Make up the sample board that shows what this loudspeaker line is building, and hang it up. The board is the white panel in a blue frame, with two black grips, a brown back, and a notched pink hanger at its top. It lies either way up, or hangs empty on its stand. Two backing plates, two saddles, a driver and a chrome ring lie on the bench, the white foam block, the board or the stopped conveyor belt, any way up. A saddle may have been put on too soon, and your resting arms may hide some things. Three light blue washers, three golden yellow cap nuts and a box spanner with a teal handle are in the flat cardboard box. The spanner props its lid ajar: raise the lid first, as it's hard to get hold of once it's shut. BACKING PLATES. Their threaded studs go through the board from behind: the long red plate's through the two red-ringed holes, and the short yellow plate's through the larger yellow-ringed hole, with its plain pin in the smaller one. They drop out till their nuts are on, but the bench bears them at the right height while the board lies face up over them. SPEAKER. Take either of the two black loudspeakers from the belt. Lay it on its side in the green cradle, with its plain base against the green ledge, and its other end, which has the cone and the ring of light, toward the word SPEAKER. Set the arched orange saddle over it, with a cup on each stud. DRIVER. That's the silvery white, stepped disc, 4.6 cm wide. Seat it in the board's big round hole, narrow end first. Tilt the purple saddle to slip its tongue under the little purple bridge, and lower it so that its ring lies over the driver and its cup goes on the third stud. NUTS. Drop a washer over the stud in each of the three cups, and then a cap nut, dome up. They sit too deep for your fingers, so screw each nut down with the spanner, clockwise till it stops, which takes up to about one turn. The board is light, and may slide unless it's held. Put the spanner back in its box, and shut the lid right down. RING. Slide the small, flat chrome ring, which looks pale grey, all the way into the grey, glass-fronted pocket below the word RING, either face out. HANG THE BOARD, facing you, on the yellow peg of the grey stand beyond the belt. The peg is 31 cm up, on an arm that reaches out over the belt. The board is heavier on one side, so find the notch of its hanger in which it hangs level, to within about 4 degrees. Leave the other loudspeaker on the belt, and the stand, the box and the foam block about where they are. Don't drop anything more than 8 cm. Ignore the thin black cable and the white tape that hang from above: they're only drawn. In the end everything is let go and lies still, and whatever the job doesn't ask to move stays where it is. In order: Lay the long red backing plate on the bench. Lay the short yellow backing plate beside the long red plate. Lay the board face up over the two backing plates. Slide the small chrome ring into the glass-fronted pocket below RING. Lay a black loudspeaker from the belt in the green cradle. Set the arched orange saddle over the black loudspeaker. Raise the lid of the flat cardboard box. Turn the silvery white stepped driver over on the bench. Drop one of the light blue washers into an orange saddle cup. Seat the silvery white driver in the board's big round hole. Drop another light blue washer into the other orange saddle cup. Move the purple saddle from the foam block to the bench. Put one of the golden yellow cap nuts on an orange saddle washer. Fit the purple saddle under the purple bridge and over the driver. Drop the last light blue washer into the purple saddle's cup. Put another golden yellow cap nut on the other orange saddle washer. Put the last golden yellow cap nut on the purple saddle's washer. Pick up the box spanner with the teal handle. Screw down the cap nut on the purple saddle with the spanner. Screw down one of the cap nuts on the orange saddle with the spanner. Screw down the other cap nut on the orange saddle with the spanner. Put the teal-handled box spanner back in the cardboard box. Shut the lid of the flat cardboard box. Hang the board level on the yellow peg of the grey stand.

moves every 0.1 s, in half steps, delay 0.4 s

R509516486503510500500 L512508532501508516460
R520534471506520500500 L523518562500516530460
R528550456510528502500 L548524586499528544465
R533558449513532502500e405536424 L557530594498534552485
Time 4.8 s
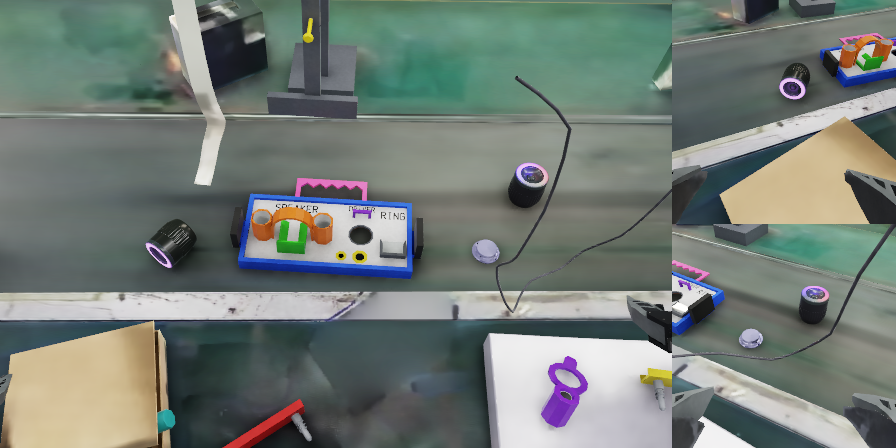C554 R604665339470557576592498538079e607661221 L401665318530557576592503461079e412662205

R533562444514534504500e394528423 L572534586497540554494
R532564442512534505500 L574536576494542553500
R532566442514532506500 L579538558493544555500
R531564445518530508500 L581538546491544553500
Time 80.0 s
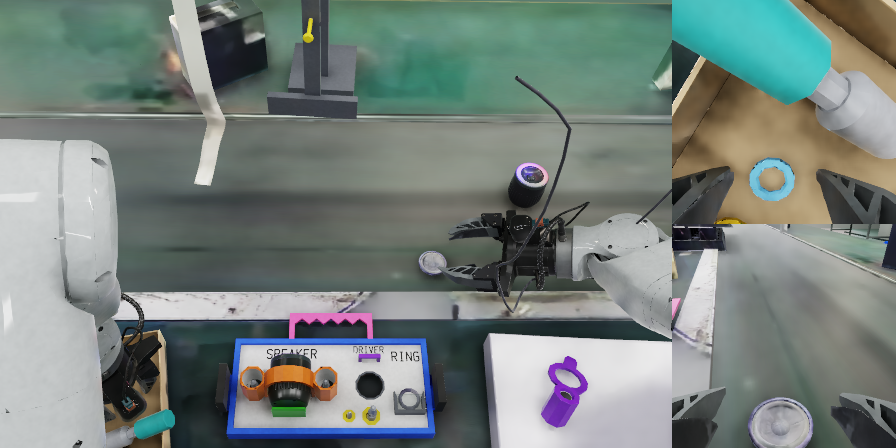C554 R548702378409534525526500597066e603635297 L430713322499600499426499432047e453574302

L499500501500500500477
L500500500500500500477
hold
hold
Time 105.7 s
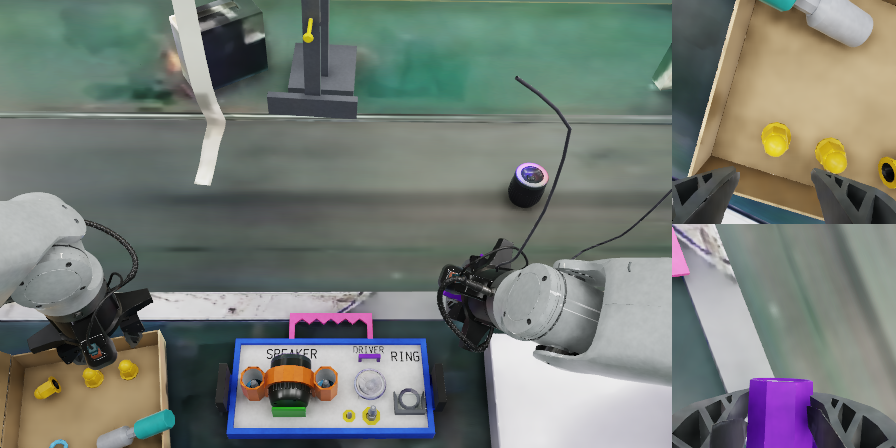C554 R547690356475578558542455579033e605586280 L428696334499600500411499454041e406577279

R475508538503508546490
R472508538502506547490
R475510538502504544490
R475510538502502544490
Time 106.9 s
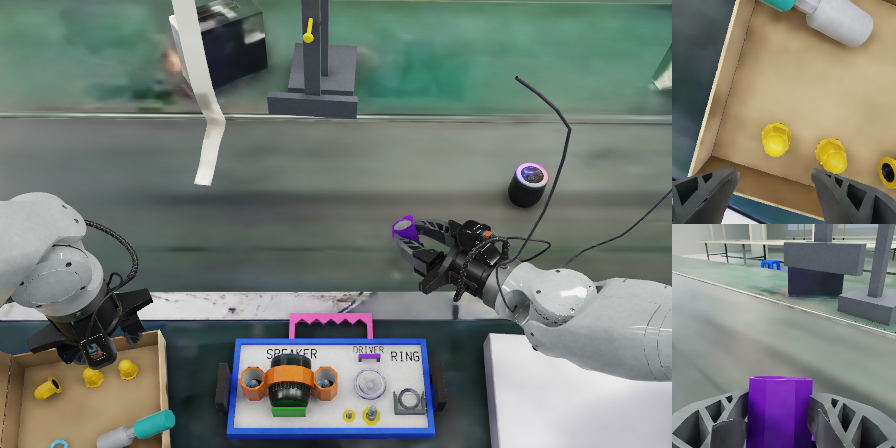C554 R531690380431525568572506570033e610618291 L428696334499600500411499454041e406577279

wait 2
R500526500
R500550500
R499552496
R499536496
R500516500
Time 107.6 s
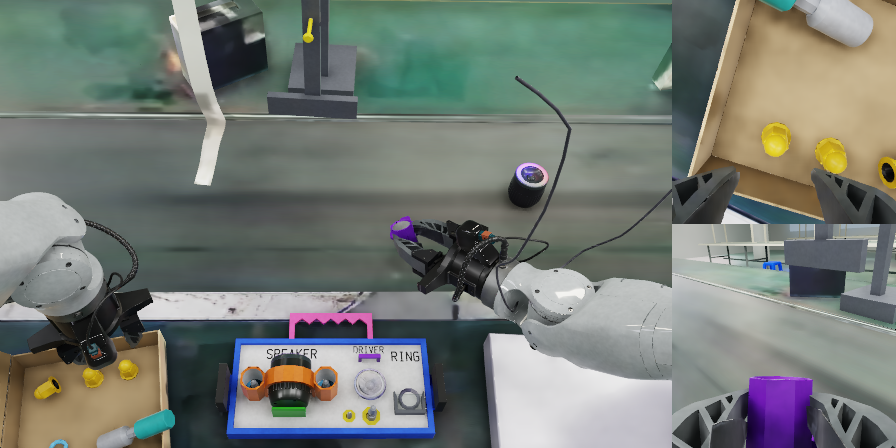C554 R530691381431524568571506570033e609619292 L428696334499600500411499454041e406577279

R500506500
Re504508496
hold
hold
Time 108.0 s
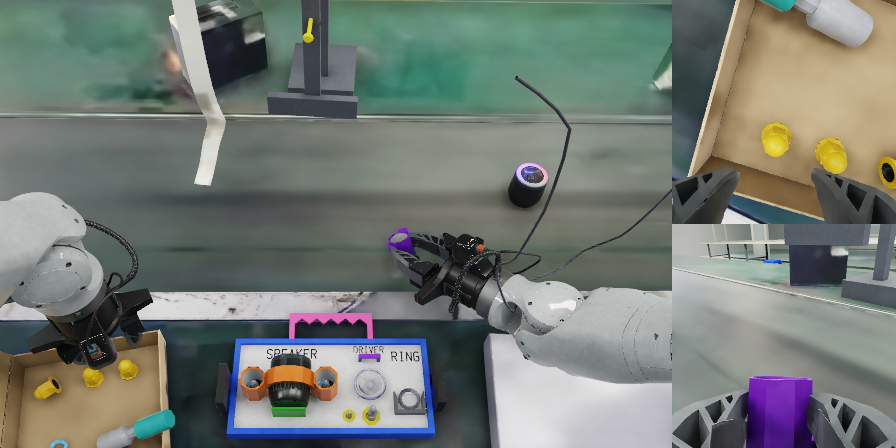C554 R530699380431525568571507570033e607623295 L428696334499600500411499454041e406577279

hold
hold
R500500500500502500514
R500500500500502500513
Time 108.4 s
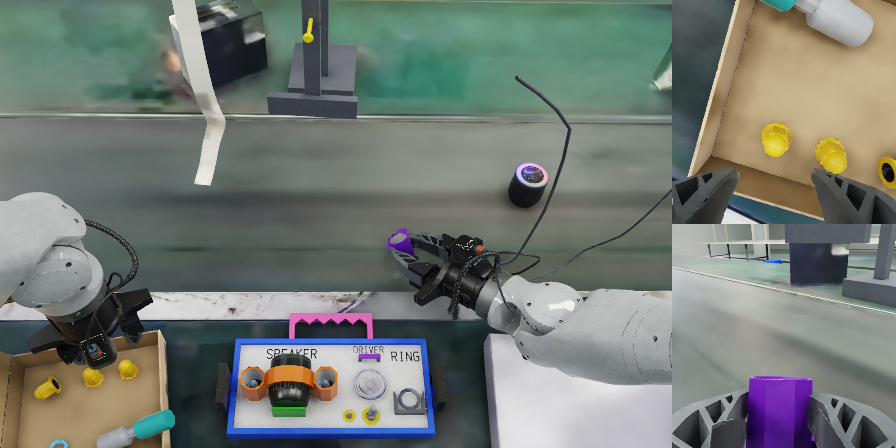C554 R530700380431524568571507570033e607624294 L428696334499600500411499454041e406577279

R499500499500500500512
hold
hold
hold
hold
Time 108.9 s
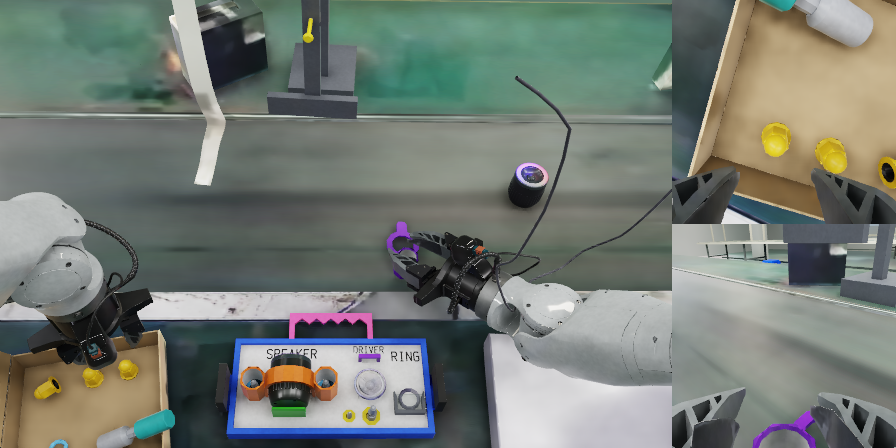C554 R530700380431524568572507570044e607624294 L428696334499600500411499454041e406577279

R512484489
R521466479
R528454478
R527452476
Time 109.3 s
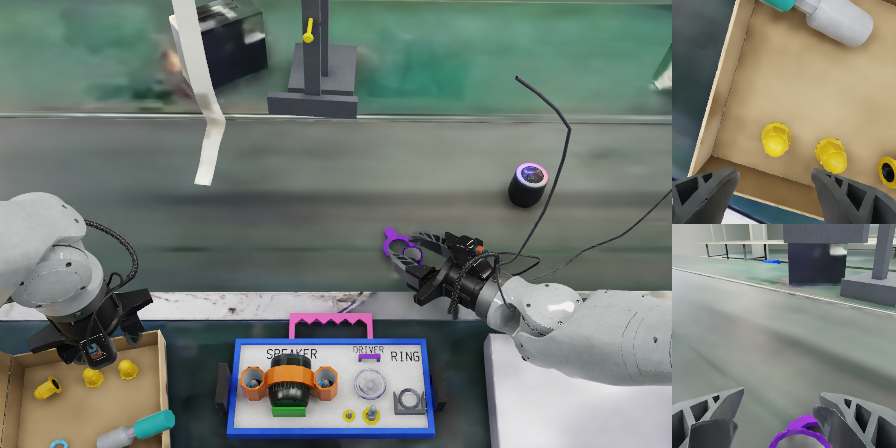C554 R530700380431524568571507570045e608624294 L428696334499600500411499454041e406577279

R518470487
R506486497
hold
hold
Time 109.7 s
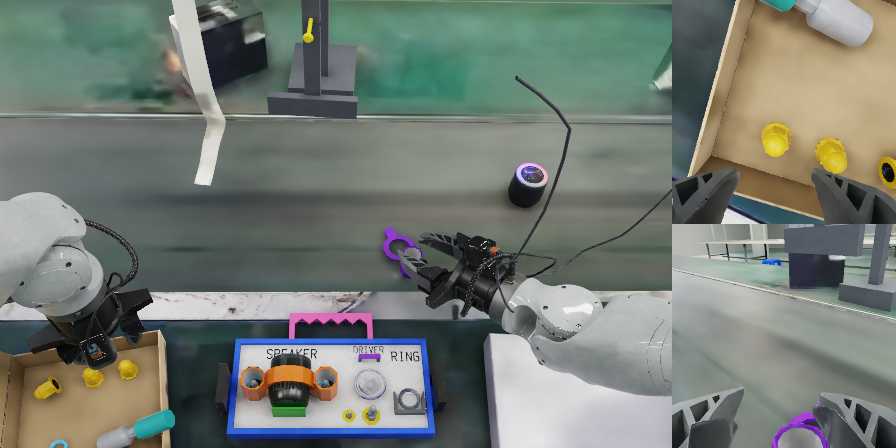C554 R534694376431525568571507570045e612621288 L428696334499600500411499454041e406577279

hold
L501506499500490500500
L501510499500480500500
L500514497500472500500
L500516497500470500500
L499538496499476501500
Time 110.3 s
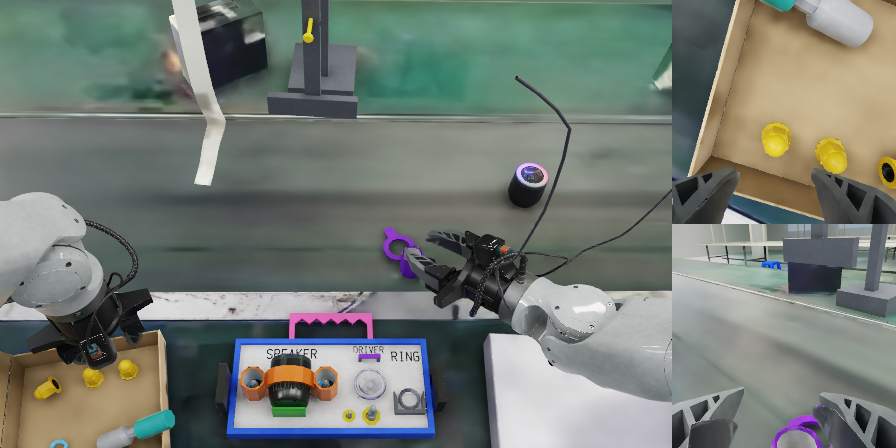C554 R536691375431524568572507570045e614620285 L428696334500600500412500453041e406577280

L499558496499484501500
L502558496497492500500e490536531
L502550496e487536525
L501530499
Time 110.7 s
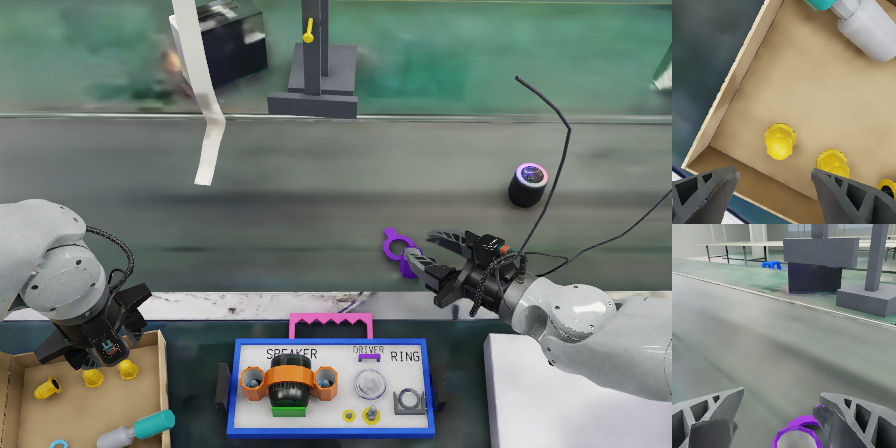C554 R536691375431524568572507570045e614620285 L428699335500600501422500437041e406579281

L501512499
hold
hold
L499500501500500500460
